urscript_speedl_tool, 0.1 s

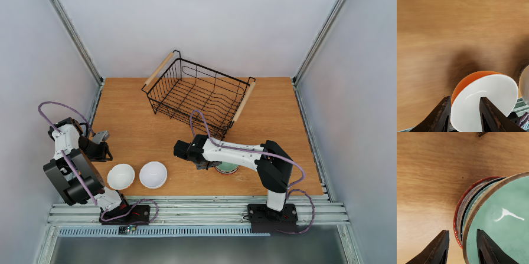R 63 860 363, 30 90 33, 93 -36 12, 26. L -384 854 366, 31 95 1, 95 -31 0, 28. Camera 962, 0 86 50, 100 0 0

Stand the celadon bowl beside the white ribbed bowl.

speedl(in_tool([-0.006, 0.009, 0.013, -0.10, -0.02, -0.04]), a=5) # right
rq_move(255) # right
speedl(in_tool([0.000, 0.000, 0.000, 0.00, 0.00, 0.00]), a=5) # left
rq_move(178) # left
